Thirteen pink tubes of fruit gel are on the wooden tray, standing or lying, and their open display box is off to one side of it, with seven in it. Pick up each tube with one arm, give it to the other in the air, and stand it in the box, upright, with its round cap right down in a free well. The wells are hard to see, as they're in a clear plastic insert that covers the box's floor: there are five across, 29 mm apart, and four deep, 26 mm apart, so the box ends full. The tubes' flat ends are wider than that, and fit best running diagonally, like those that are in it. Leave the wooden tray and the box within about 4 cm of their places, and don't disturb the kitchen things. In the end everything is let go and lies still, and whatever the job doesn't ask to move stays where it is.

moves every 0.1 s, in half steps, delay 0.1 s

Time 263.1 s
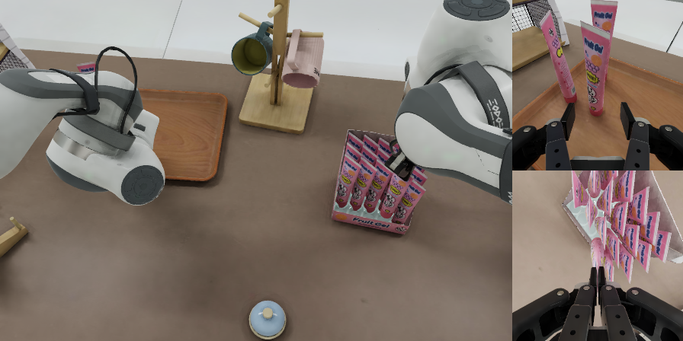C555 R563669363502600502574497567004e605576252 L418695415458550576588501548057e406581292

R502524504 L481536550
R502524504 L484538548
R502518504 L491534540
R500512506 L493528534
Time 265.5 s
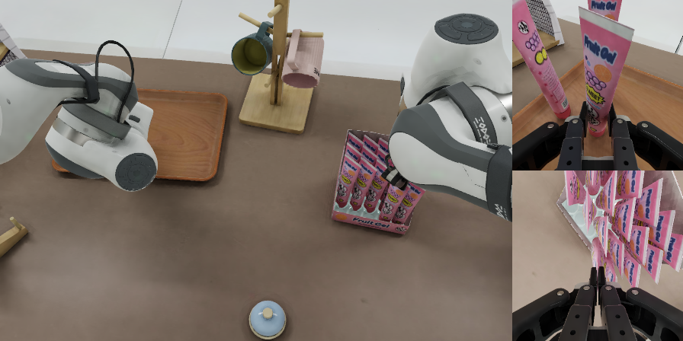C555 R564676363503600503574496567004e603576253 L413701424459550576588500548025e406586301

R500512500
R500510500
R500506500
hold
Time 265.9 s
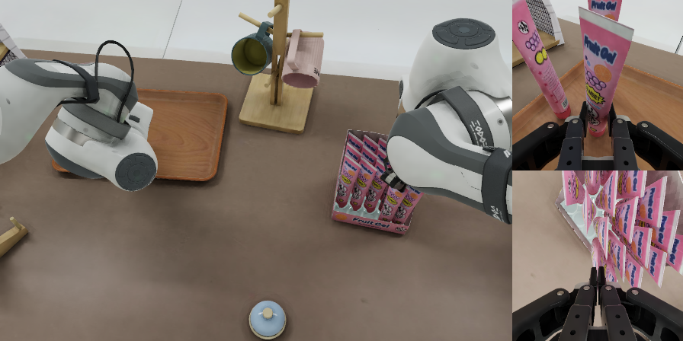C555 R564678363503600503574496567004e603576254 L413701424459550576588500548025e406586301

hold
hold
hold
hold
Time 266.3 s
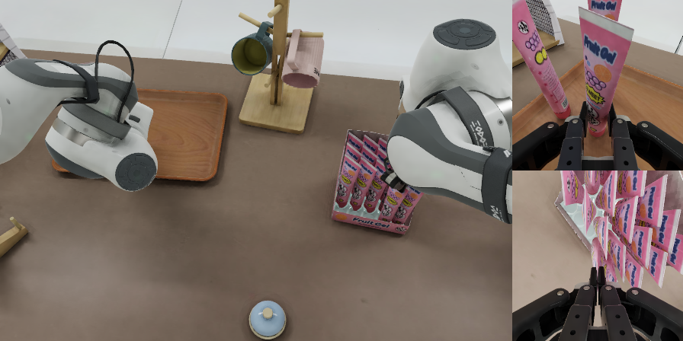C555 R564678363503600502575496566004e603576254 L413701424459550576588500548025e406586301

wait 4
L497498497
L497498497
L497498497
L497498497
L497498497
L497498497
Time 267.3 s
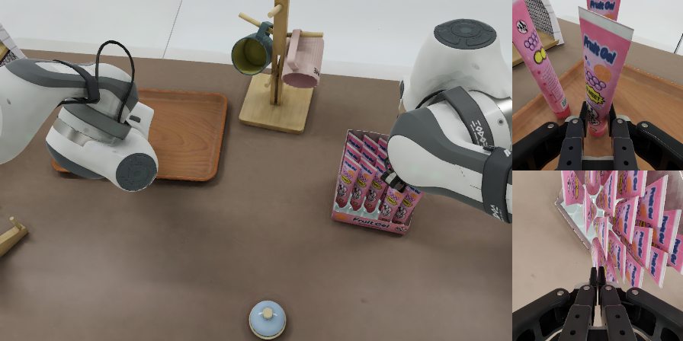C555 R564678363503600502575496566004e603576254 L414701424459550576588500548025e406586301

L497498497
L497500497
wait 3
R499500501500500500514 L500490497
R499500501500500500507 L500482497
R499500501500500500507 L505456491500502500490
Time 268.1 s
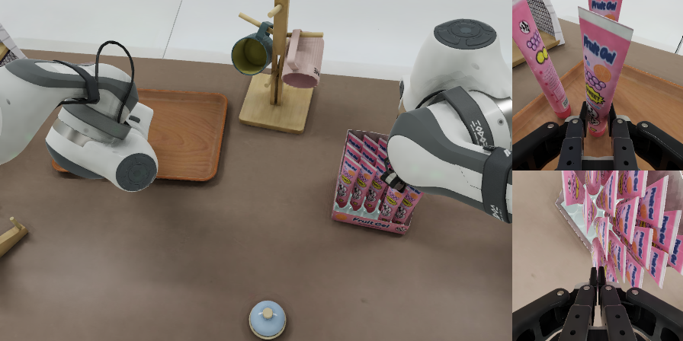C555 R564678363502600502574497567009e603576254 L413701424458550576588500548025e406585300

L511432485497508500490
R501496501 L533424473497514500490
R501492501 L553424459496520499490
R501488501 L560436455496520499490
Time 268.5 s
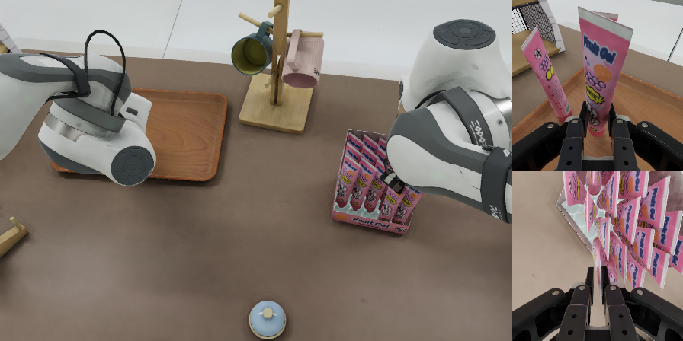C555 R564678363502600502574497567011e603576254 L415693423460550577589499546025e405583295

R501482501 L573454450496520502490
R501476499 L581466449496520502490
R503470497 L588476450496520502490
R503474494 L570484461496516502490
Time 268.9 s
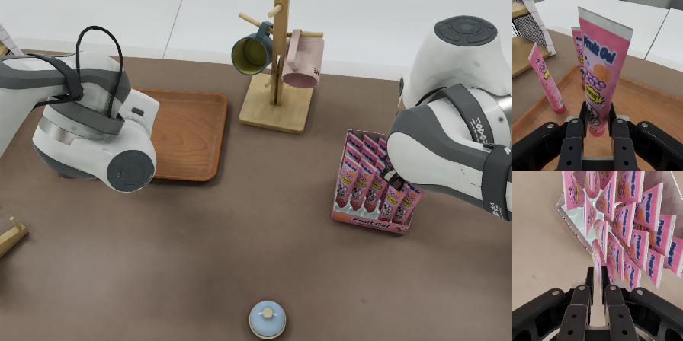C555 R563677364502600503575496567011e603576254 L424685417467551579592498540025e404579286

R502464491496502499500 L570482464496518502490
R502454489496504499500 L572480463494518500490
R499444489497506500500 L581476458494520500490
R499452489497506500500 L569478465497516500490
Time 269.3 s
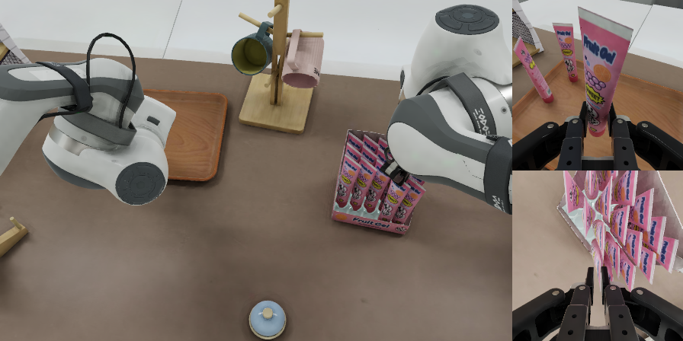C555 R563673364503600503575496566011e603576254 L436683410473552581595498532025e405578281

R489442485499512501519 L572474463497518500490
R482432481499516501519 L576474461497518500490
R472418480499520501518 L584474458497520500490
R476428479499518501506 L569476465499516501490
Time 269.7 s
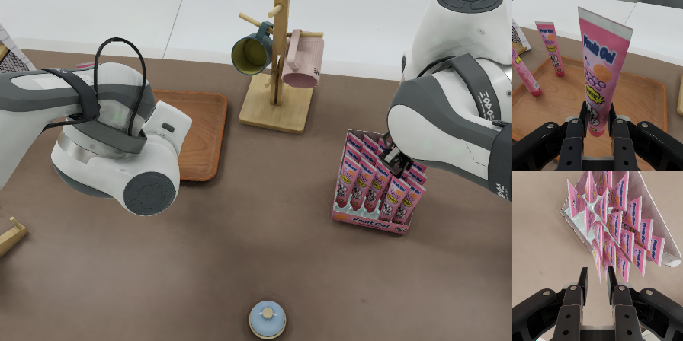C555 R562667365503600502576496564027e603576254 L446680405480553583597498525025e405577277

R472424480499518501500 L572476463499518501490
R466424480497520503500 L574476460499518501490
R461416481497522503500 L583472456497520500490
R468430485499518501500 L570476464497518500490
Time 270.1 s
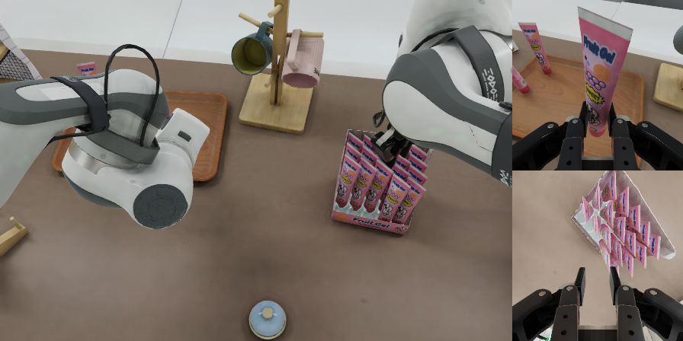C555 R556657364502600502580498560030e602576253 L456677399486552584598497519025e405576273

R468430487499520499500 L573474464499518501490
R465430488499522499500 L575474462499518501490
R460424491497524497500 L586472456499520501490
R469438493497520497500 L572476465497518500490
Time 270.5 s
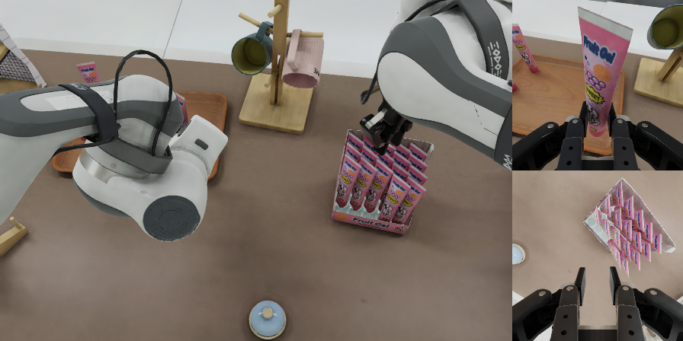C555 R550647363500600502584499554030e601576253 L466674394492553585599497512025e405576270

R467436497498520496500 L573474464500518500490
R466434499498522496500 L577472462500520500490
R460426499498524496500 L589470459500520500490
R470438500498522496500 L576474467499518499490
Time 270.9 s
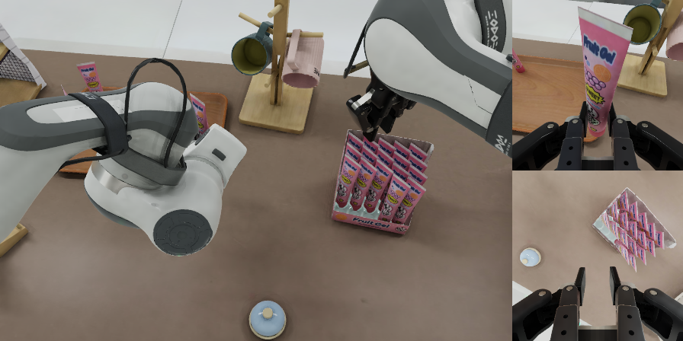C555 R544638362499600501587500549030e598577255 L476672388498552585600497504025e405576268

R465442500498522496500 L579470466500518500490
R460448499498524496500 L583468468500520500490
R452444500498526496500 L595464464500522500490
R463454499498522496500 L582468472500518500490
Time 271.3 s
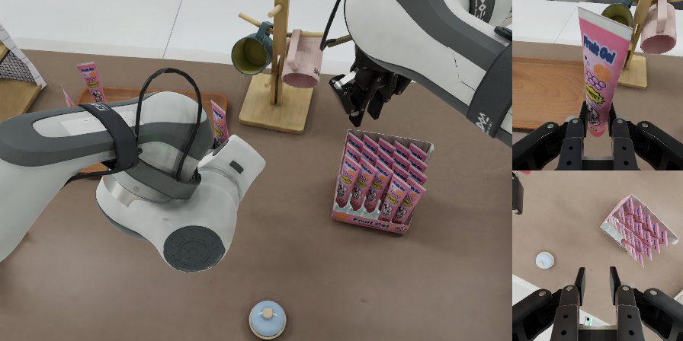C555 R539630362498600501590501544030e594578256 L484670383503552585600497498025e405576266

R456466501498522496500 L585468472500518500490
R449478502498522496500 L589468470501518499490
R441484500498524496500 L599464465501520499490
R453486501500522494500 L584470473501518499490
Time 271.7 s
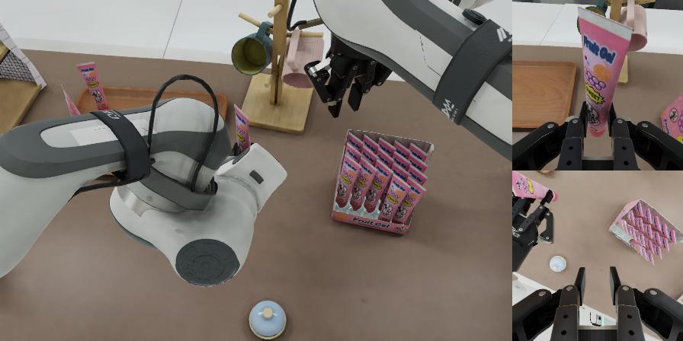C555 R529625362498600500593502538030e587580260 L496666376510552585599496490025e406576264

R463490502500520494500 L586470473500518500490
R475490501498518496500 L589472473500518500490
R482490499497518497500 L593472471500518500490
R487490499497516497500 L591476474500518500490
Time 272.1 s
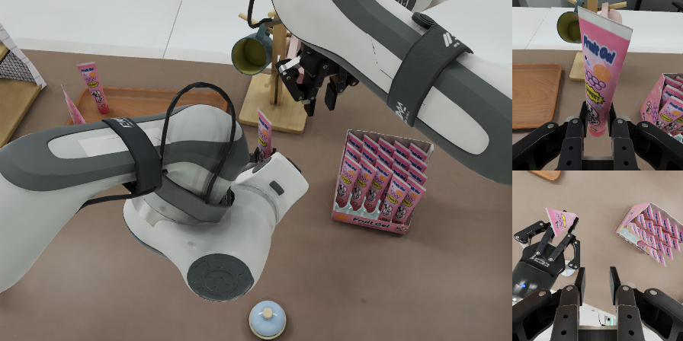C555 R521625362499600501594501533030e581583262 L505662371517550585598496483025e406576264

R497490500498514496500 L583478480500518500490
R507490501500514497500 L572482487500516500490
R513492501499512499500 L565484494497516500490
R514492499499512499500 L561486496497514500490
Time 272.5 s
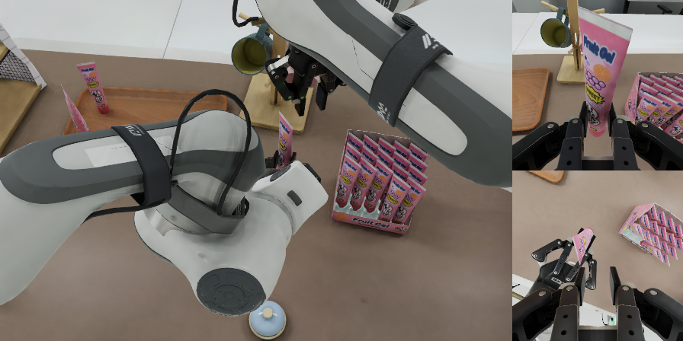C555 R518625362499600501595500532030e579584263 L513658366522549584597496477025e407576263

R514492499499512499500 L557488497497514500490
R514492499499512499500 L554492497497512500490
R514492499499510499500 L551494498497512500490
R510494498499506499500 L548492500497512500490
